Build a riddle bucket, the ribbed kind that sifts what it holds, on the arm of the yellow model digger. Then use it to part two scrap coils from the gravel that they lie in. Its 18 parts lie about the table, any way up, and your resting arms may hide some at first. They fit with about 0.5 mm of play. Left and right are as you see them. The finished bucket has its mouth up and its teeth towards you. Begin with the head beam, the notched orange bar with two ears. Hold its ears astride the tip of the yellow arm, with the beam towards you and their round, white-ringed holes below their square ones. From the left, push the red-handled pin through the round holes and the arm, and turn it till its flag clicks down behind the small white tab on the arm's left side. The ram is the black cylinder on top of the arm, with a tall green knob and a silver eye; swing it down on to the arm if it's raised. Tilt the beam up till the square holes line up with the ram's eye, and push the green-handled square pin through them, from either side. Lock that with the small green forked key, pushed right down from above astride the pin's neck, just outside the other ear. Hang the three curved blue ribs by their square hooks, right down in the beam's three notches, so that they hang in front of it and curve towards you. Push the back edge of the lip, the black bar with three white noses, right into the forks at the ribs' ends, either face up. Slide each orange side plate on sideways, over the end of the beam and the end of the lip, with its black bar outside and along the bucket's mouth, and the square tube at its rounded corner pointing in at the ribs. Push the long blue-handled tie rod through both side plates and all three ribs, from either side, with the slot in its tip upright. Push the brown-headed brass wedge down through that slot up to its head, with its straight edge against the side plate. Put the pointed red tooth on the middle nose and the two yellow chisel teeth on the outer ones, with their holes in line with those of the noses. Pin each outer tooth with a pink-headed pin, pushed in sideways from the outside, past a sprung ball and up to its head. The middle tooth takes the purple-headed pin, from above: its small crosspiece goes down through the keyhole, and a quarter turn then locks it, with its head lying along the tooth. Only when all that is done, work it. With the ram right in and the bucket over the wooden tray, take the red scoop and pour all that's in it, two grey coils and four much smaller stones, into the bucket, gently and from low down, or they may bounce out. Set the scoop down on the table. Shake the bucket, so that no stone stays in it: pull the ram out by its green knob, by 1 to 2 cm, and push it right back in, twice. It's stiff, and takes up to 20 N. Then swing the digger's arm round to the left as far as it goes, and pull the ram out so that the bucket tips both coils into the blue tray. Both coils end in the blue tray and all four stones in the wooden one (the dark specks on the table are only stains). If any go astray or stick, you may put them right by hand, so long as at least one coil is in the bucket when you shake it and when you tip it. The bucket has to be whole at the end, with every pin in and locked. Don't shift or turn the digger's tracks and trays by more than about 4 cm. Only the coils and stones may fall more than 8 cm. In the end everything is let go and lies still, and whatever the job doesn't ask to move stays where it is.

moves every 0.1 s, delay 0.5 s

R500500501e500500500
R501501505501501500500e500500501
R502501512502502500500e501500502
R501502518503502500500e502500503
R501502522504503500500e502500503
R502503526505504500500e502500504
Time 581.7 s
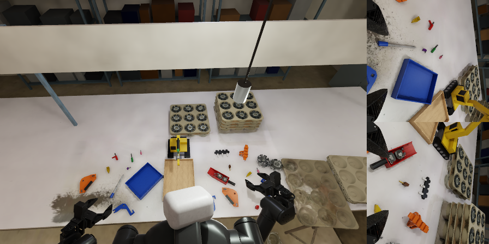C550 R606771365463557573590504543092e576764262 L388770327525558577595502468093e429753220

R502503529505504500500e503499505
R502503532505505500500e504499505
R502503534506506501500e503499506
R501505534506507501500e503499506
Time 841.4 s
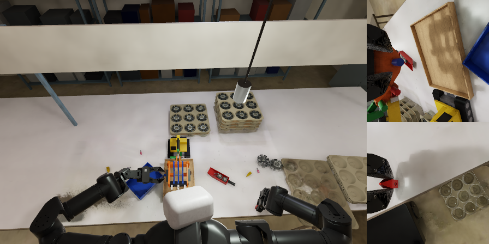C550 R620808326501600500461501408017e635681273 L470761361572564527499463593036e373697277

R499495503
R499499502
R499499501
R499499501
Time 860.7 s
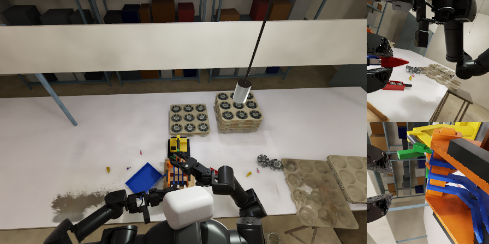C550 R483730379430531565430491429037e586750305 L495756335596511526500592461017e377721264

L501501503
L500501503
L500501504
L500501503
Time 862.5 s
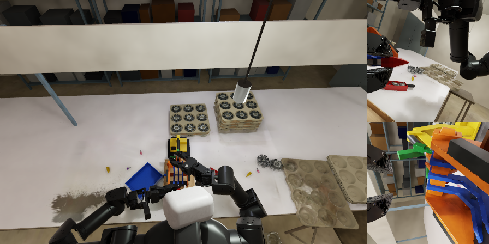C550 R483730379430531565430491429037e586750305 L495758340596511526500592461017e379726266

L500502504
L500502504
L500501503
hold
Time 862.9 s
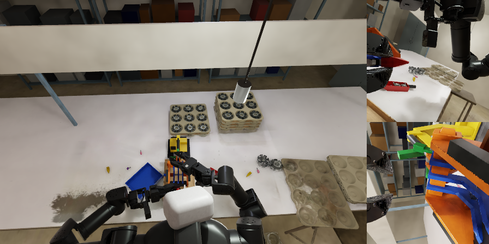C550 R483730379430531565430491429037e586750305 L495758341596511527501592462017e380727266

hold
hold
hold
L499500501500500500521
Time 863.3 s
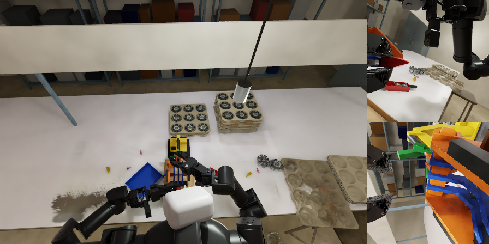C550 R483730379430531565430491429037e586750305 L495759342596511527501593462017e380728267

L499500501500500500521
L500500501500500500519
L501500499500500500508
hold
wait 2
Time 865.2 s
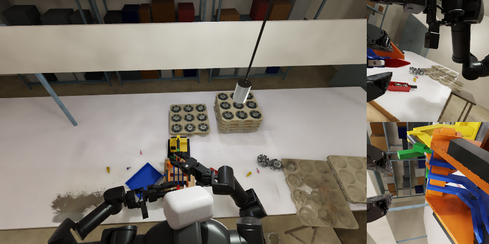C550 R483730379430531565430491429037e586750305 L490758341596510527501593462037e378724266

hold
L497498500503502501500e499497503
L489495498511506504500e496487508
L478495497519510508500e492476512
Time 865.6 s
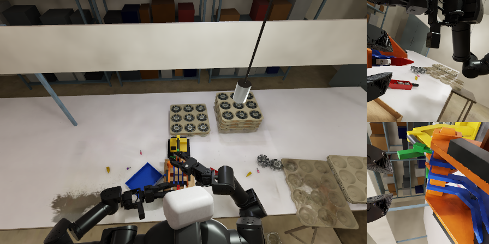C550 R483730379430531565430491429037e586750305 L487758340596511527500593462037e376720266

L467497496521512511500e491469512
L464499496518511511500e492469508
L471500499511507508500e495478504
L486501500504503504500e498490502
L497501501
L500500500
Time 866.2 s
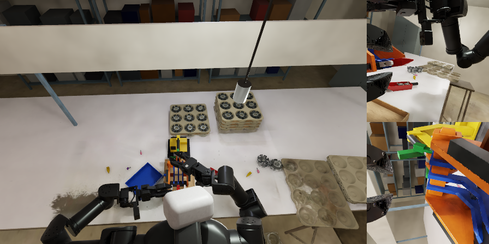C550 R483730379430531565430491429037e586750305 L482756338597513519490597480037e375715268

hold
hold
L498503502501500501500e500500500
L493511508504500505500e501503501
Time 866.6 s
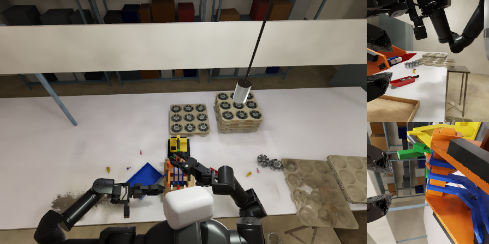C550 R483730379430531565430491429037e586750305 L473756337597520513480598494037e373708270

L486523519507499510500e502506503
L477532531510498515500e504510506
L466539543512497520500e505513508
L455542554513495524500e506515510
L443542564513492526500e508516512
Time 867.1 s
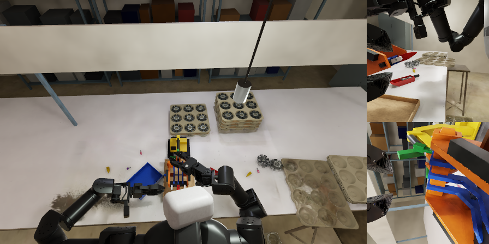C550 R483730379430531565430491429037e586750305 L472758338597522513478597495037e373708270

L431540570513489527500e509517513
L419536572512487528500e510517514
L411531569510485529500e511517515
L405525562508483528500e512517516
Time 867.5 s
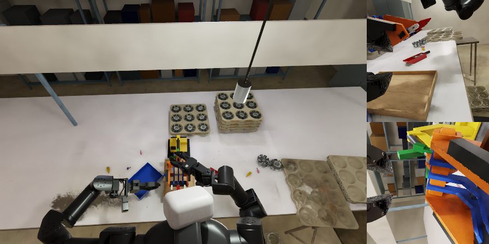C550 R483730379430531565430491429037e586750305 L460773350588544519454588507037e375712273

L403520551505482526500e513516516
L404517538502481523500e513514516
L411514526501482521500e512512515
L420512515499483518500e512510513
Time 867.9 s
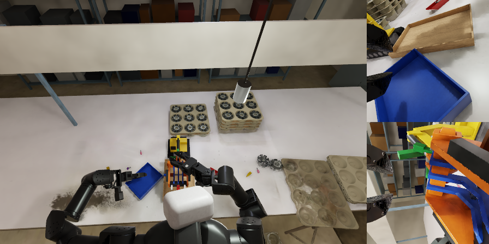C550 R483730379430531565430491429037e586750305 L429792376558571540420560509037e378719278

L433511506497485515500e511509513
L448508501497488512500e509507511
L464506498498491508500e507505507
L479503498499495504500e504503503
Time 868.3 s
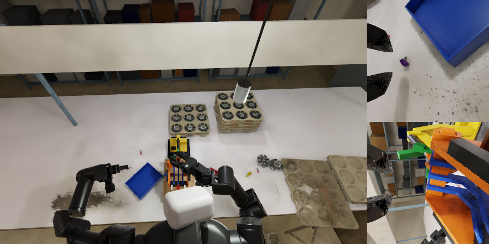C550 R483730379430531565430491429037e586750305 L388801393515584552404525488037e383725284

L492501500e502501502
L499499501
L500499501
L500499501
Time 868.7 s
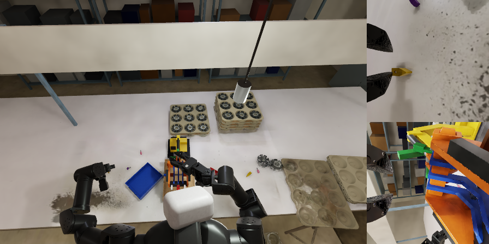C550 R483730379430531565430491429037e586750305 L362806394487587548405503469037e387728289

hold
L499504503
L499510506499500499500
L500511506
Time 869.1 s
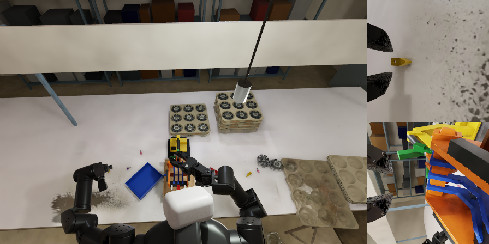C550 R483730379430531565430491429037e586750305 L358807393483587547406500466037e387729290

L500509506500500500496
L498509506
L499509504
L500506504
L500504504
L500502503
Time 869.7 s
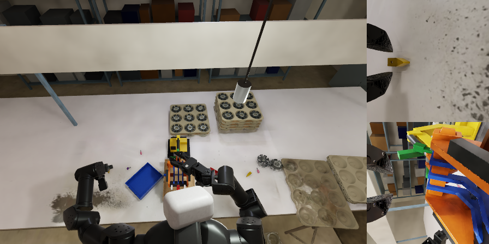C550 R483730379430531565430491429037e586750305 L358810395484587547406501466037e389729293

hold
L500500501500500500467
L500500501500500500467
L500500501500500500476
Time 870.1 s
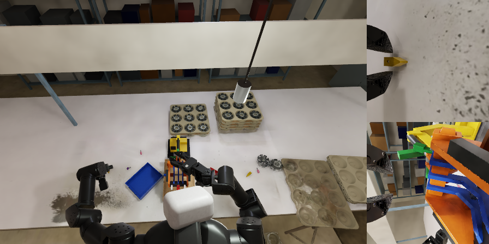C550 R483730379430531565430491429037e586750305 L357813396484587547406501466034e390729295

L500500500500500500485
L501500500500500500485
L501500500500500500485
L501494500
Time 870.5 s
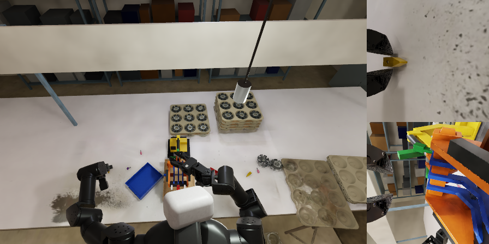C550 R483730379430531565430491429037e586750305 L357813397484587546406501466021e391729296

L500488500
L499484501
L498484501
L499484502
L498483501
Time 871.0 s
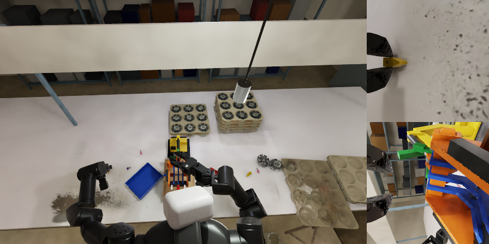C550 R483730379430531565430491429037e586750305 L357813396484587546406501466017e391729296

L499487502
L499493502
L500498501
L500498501
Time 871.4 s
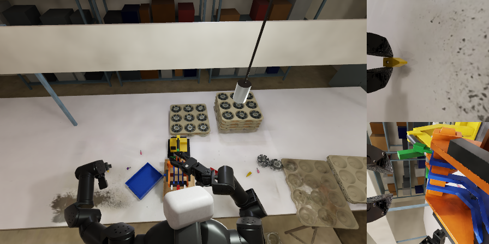C550 R483730379430531565430491429037e586750305 L358808396484587546406501466017e390727295

L500498501
hold
hold
hold
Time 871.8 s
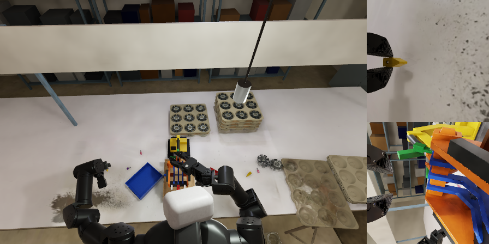C550 R483730379430531565430491429037e586750305 L357805397484587546406501466017e389727294

L505498500501500498490e499501498
L519495499503499492490e498505491
L534489497505499486490e497509484
L541481494506499483490e495511478
L538473492507499483490e495511476
L528472491506499486490e495509478
L515481493504499491490e497505485
L504492496502500497490e499502493
L500500498
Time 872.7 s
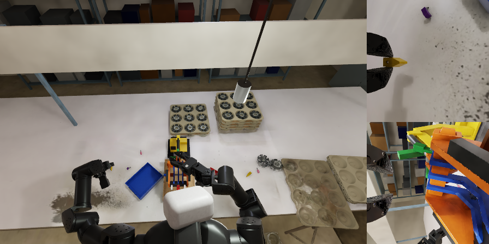C550 R483730379430531565430491429037e586750305 L368801397496586551407516466017e388729290

hold
hold
hold
hold
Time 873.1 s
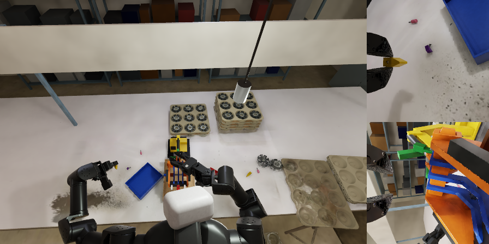C550 R483730379430531565430491429037e586750305 L378792394510581557412534467017e387732283

L505502499500500499490e501502498
L519504497501502497490e502506494
L539507493502505493490e503511488
L558510486502507489490e505516482
L572511477501508486490e507519475
L582508467501508483490e508521468
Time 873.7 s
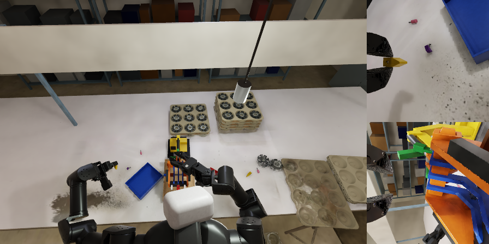C550 R483730379430531565430491429037e586750305 L379792394510581558412534467017e387732282

L589503457500508480490e509520461
L591496447499507478490e510518455
L589487439498506477490e511515451
L585478433496506476490e511510448
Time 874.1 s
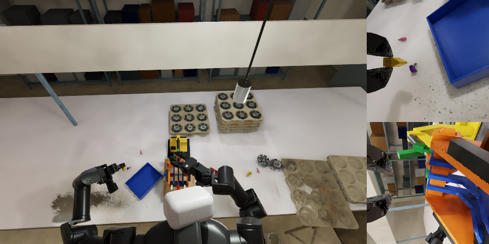C550 R483730379430531565430491429037e586750305 L397794391524577559415545475017e388737277

L577470432495505475490e511505448
L567463434494503476490e511499447
L556459437493502478490e511495449
L546458443493501480490e510491453
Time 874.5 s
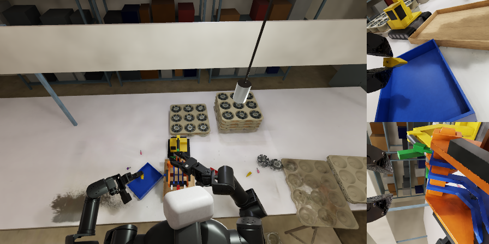C550 R483730379430531565430491429037e586750305 L433792374551565556430569484017e392744262

L536460452493500482490e509489459
L527465461494500486490e507488467
L518474472495500490490e505490476
L510484483497500494490e503494486
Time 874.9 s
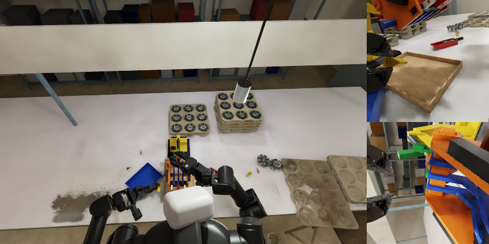C550 R483730379430531565430491429037e586750305 L464778349574546549457589482017e397746242

L503494493e501498494
L500499499
hold
hold
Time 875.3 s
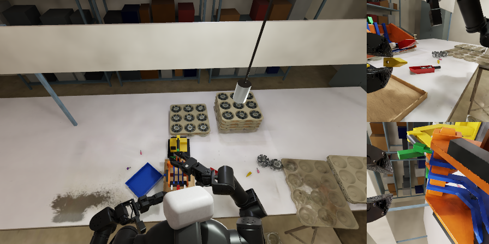C550 R483730379430531565430491429037e586750305 L478763332584531545479595475017e401742227

hold
L505494505496498495490e501501501
L512483512490493485490e503504501
L514483512488493483490e504504501
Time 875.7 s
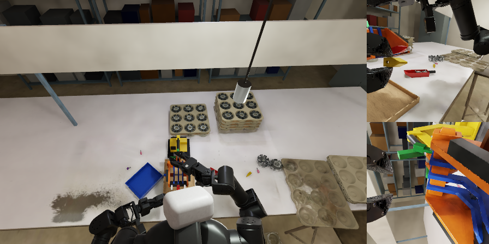C550 R483730379430531565430491429037e586750305 L480760329585528544482595474017e401741224

L510492504493497491490e503503501
L504499500
hold
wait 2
L501501502
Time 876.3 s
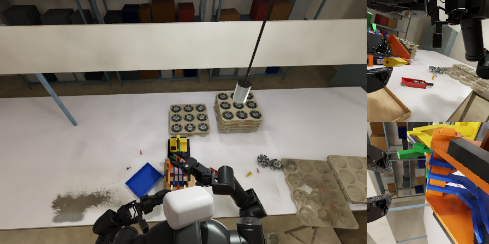C550 R483730379430531565430491429037e586750305 L483755333585519548500593462017e402741224

L500501504
L500502505
L500502504
L500502503
L499503503
L499503504
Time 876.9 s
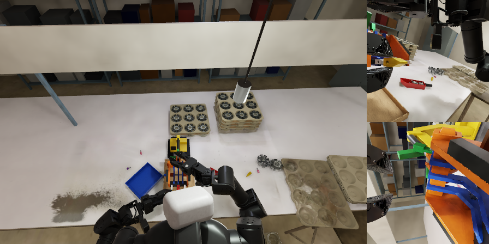C550 R483730379430531565430491429037e586750305 L484755333585519548501592462017e403742225

L500502504499500501490
L500501503
L501500502
L500501503
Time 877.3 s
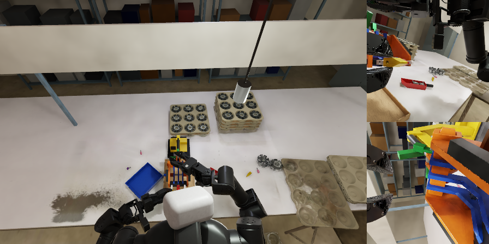C550 R483730379430531565430491429037e586750305 L484755335585519548501592462017e402743226

L500502504
L500502504
L500502503
L499501502
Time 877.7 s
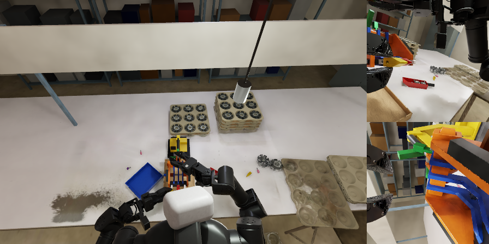C550 R483730379430531565430491429037e586750305 L484756336585520548501592461017e402743228

hold
hold
hold
L499501502
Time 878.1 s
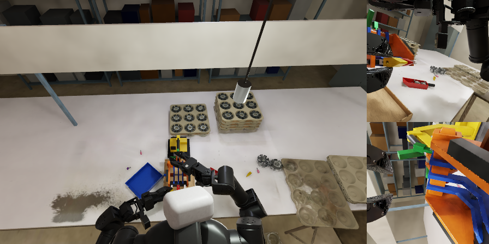C550 R483730379430531565430491429037e586750305 L484756337585520548500592461017e402744229

L499502504
L500502504
L500502504
L500502504
L500502504
L500502503
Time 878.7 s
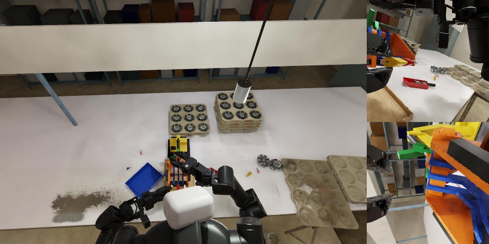C550 R483730379430531565430491429037e586750305 L484757338585520548500592461017e401744230

L500502503
L500502504
L500502504
L500502504
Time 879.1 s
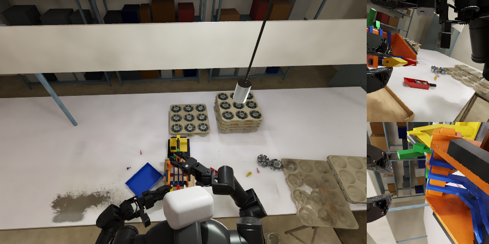C550 R483730379430531565430491429037e586750305 L484758340585520548500592461017e401745231

L500502504
L499502503
hold
hold
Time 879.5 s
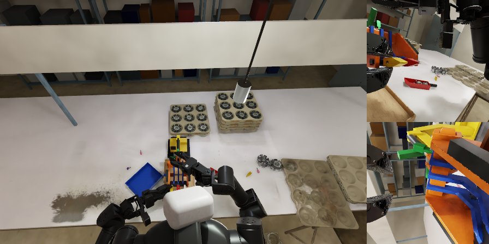C550 R483730379430531565430491429037e586750305 L484758341585520548501592461017e401745232

hold
hold
L500500501499500500521
L500500500499500500521
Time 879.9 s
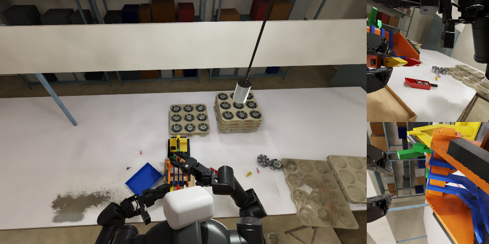C550 R483730379430531565430491429037e586750305 L484759342585520548500592461017e401746234

L500500500500500500519
L501500499500500500508
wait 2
L501500498
L501500498
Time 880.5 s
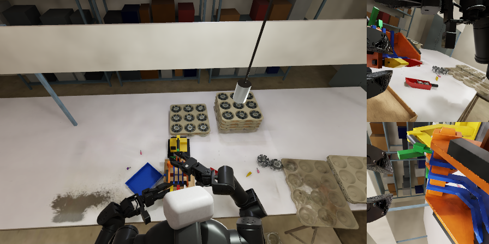C550 R483730379430531565430491429037e586750305 L483759342585520548501592460032e401746234

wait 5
L493498496e497496496
L479495489e493488488
L475495487e492485486
L484499494e495491492
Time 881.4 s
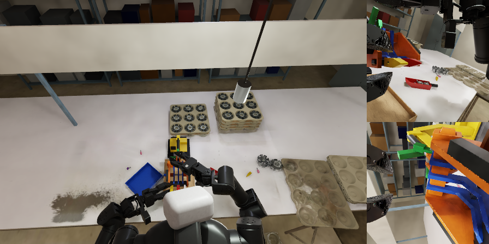C550 R483730379430531565430491429037e586750305 L483759342585520548501592460037e401745233

L495500499
hold
hold
hold
R504498511498501501500e503494506
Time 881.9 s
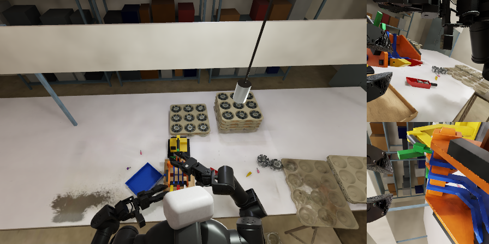C550 R483730379430531565430491429037e586750305 L477757338585520548501592460037e399742230

R513492536492504505500e509481520
R525482559489508508500e514470529
R527480555491509507500e512472525
R515487528496505503500e506486512
R504496507
hold
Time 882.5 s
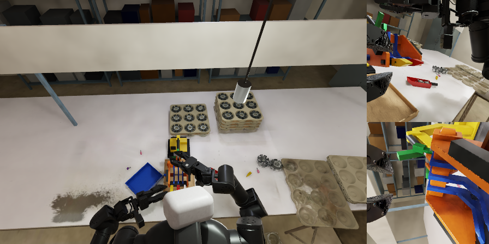C550 R484730381430531564430487429037e587748307 L477757338585520548501592460037e399742229

hold
hold
R507507505498502500500e503500498
R528528518491509500500e510500493
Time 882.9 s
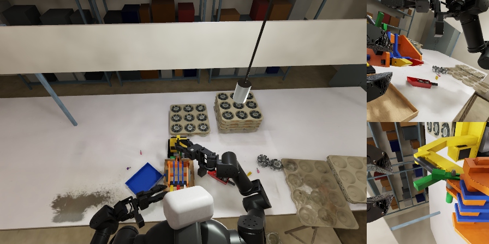C550 R491724397433533566426475438037e590740314 L477757338585520548501592460037e399742229

R560557533482519499500e519499487
R595585540473529498500e527497482
R627604534467536497500e533494477
R585568517479523497500e521495485
R599571503478527496500e522493484
R638590485469538495500e528489478
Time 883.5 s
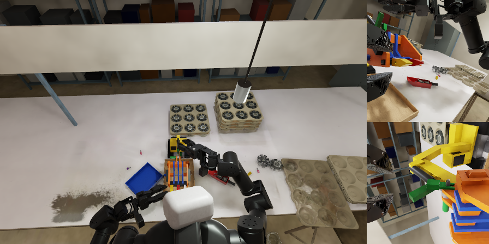C550 R498731402439539569421470446037e593740313 L477757338585520548501592460037e399742229

R610571485477528494500e522492483
R603557469479527495500e519491484
R625560447473535495500e522486481
R598544458480526494500e517489486
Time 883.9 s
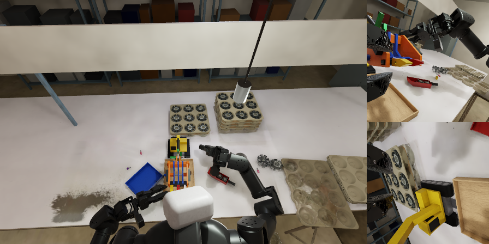C550 R537763414469566568407463494037e603737306 L477757338585520548501592460037e399742229

R575528458484521496500e513490489
R572524451483522497500e512490490
R566520456486519496500e511491490
R524507482495508499500e504497496
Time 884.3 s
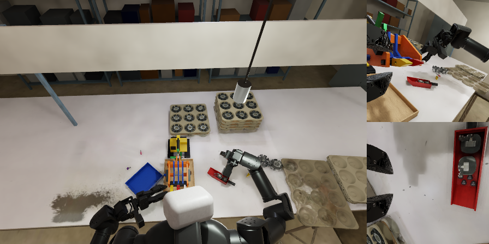C550 R584791405502589546414477547037e612734300 L477757338585520548501592460037e399742229

R505502496
hold
hold
hold
